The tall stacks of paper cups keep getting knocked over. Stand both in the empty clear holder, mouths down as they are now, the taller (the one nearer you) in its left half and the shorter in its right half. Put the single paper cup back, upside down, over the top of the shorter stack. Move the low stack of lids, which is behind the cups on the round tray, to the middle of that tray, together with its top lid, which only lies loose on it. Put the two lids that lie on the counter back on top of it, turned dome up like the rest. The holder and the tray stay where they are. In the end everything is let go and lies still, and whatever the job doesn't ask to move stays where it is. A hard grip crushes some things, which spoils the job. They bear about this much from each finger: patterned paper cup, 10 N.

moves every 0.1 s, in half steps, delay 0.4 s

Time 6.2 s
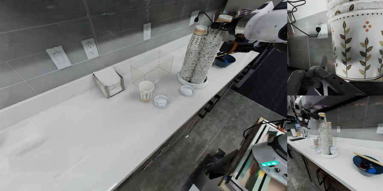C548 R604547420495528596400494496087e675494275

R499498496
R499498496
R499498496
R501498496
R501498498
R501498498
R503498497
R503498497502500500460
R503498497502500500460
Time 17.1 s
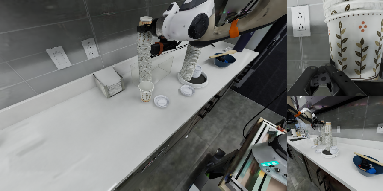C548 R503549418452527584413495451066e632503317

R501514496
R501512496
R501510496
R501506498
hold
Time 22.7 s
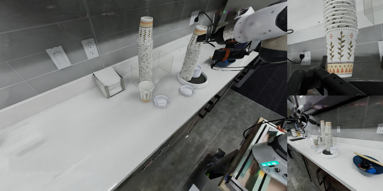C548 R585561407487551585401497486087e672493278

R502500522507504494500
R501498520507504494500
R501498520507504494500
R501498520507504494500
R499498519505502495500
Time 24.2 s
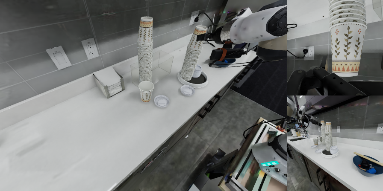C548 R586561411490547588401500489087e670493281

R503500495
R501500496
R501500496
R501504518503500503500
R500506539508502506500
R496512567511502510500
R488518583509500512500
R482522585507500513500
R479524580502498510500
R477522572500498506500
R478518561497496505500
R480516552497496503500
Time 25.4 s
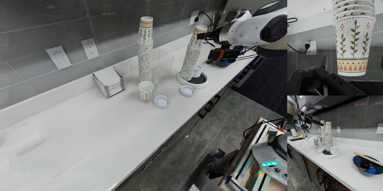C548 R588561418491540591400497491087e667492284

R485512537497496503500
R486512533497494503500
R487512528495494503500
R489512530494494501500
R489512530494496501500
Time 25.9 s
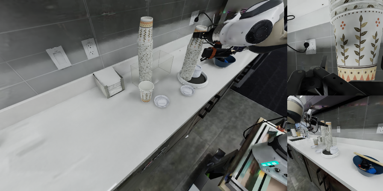C548 R587563428491537592400494492087e662492292

R487512530496496501500
R488514528496496501500
R489514521496494501500
R490512517496494501500
R491510513494494501500
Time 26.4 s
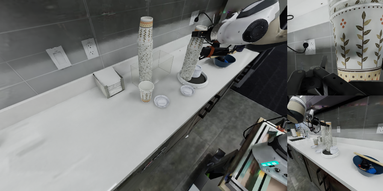C548 R586563432490537592401494492087e660492296

R490510511494496501500
R492510510494496501500
R492510508496496499500
R494510508
R493506506
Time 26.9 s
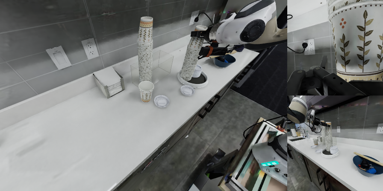C548 R586563434490537592401494492087e659492298

R495502503
R496500501
hold
R499498496
R501498496
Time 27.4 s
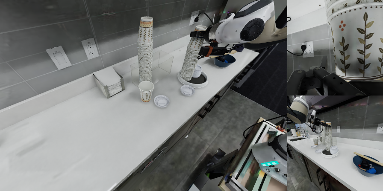C548 R585565435489539591401493491087e658493299

R501498498
R503498497
R504498499
R503498497
R503498497
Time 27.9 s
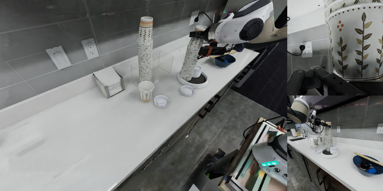C548 R585565435488539591401494490087e658493300

R503498497
R503498497500500502460
R503498497500500502460
R501498498500500502460
R501498498500500502460
R501500498500500500460
R501500498500500502460
R501500498500500502460
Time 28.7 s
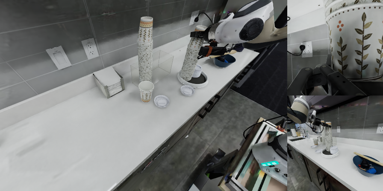C548 R585565435488539591401494490069e658493300

R501500498500500502460
hold
hold
hold
hold
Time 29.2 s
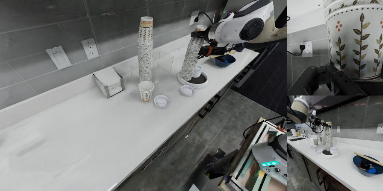C548 R585565435488539591401494490063e658493299

R498476500
R498452500498498500490
R498410500498494500490
R496368501500492500490
R495336503502490500490
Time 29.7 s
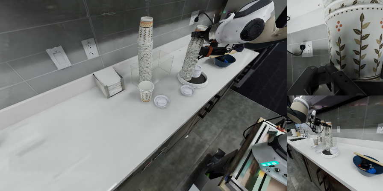C548 R585565435488539591401493490063e659493299

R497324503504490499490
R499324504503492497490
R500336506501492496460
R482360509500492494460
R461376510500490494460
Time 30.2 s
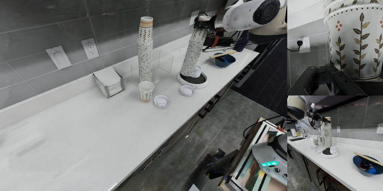C548 R585549434484540590401491487061e662492294

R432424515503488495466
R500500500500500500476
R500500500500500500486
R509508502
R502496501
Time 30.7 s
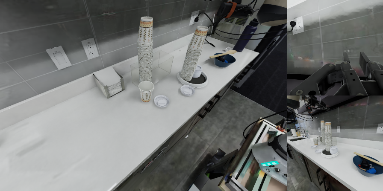C548 R583519433479536591402491481018e667492288

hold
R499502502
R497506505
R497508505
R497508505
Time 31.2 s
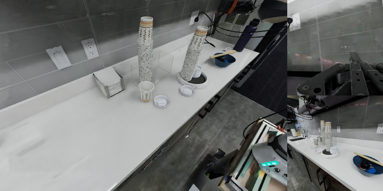C548 R582516433478535591402490480000e668492288

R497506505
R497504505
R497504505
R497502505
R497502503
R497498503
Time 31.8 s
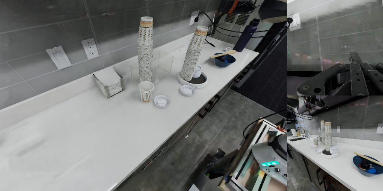C548 R582516433478535591402490480000e668492288

R496496501
R496496501
R497496503
R499496502
R499496502
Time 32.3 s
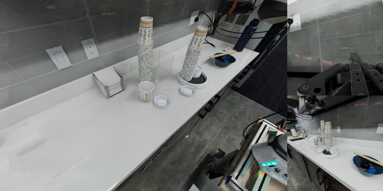C548 R582517433478536591402491480000e668492288

hold
hold
hold
hold
hold
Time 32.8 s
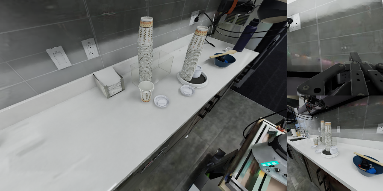C548 R582517433478536591402491480000e667492288

R504512491500500498514
R506524482498502499509
R512546466497504497525
R519564452495506495516
R528576441494508493534
R538578432496510493524
R545578427496512493534
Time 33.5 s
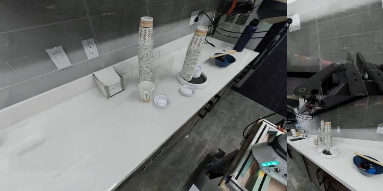C548 R581518433478536591402491480012e667492288

R549578424498512492524
R544554439499512494516
R543558444500512494529
R542564448500512494523
R539568449500512494520
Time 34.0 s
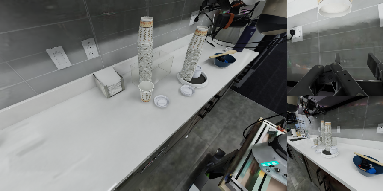C548 R582532425480542589402494481053e668492285

R536572456499512494510
R532566465501512496500
R530558474501510496500
R529550478503510495500
R527540483503510497500
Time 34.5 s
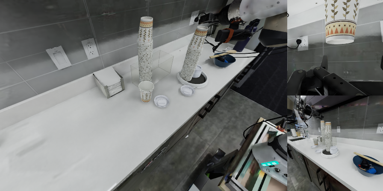C548 R585544417484546588401497484087e670493280

R522526488505508497500
R520522491506508499500
R519518493506508499500
R517520496503508497500
R516522496503506497500
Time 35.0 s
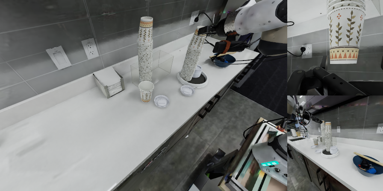C548 R586555414488548587401499487087e670493279

R516522496503506497500
R516522496504506499500
R516518496506506499500
R514510497506506499500
R514506497506506499500
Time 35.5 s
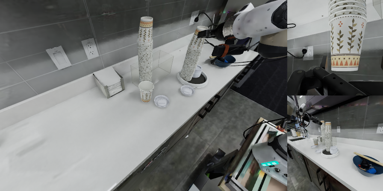C548 R587558413489549587401500488087e669493279

R514502497506506499500
R514500497506506499500
R514500497506506499500
R512500497504504499500
R509498496
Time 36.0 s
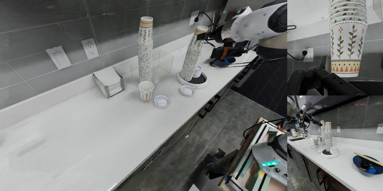C548 R587561413489549586401500488087e668493280

R507496496
R505496495
R503496495
R501496496
R501498496
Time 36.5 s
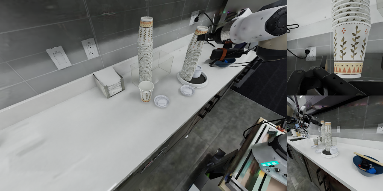C548 R588561413492548587400501490087e668493280

hold
hold
hold
hold
hold
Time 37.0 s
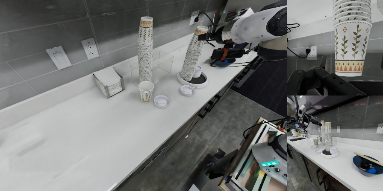C548 R589561413492547588400501490087e669493279

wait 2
R497504521503500503500
R494510543506500509500
R489516569510500514500
R482520585510500516500
R479522586508500515500
R475524581502498510500
R477520572500498506500
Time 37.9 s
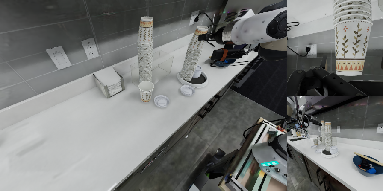C548 R589561414491544589400499491087e669493280

R479516563
R483514554
R485514547
R488512540
R489512538497496503500
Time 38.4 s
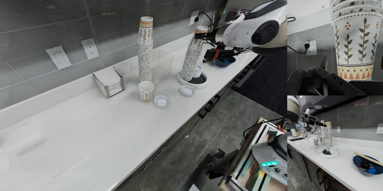C548 R588563425490538592401494492087e664492289

R489512536497496503500
R489514536497496503500
R489514530495496503500
R490514525495496503500
R490512519495494503500
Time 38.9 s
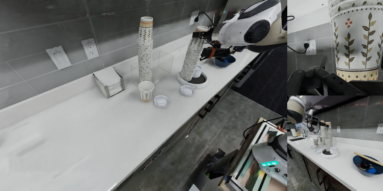C548 R587563430490538592401494492087e661492294

R489512515495494503500
R491510513495494503500
R491510513494496501500
R493510512
R494508510
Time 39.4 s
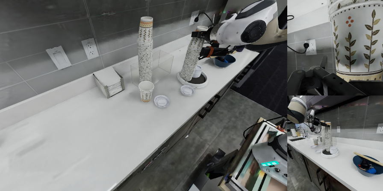C548 R587564433491537592401493493087e659492297

R495506503
hold
hold
R501496496
R501496496
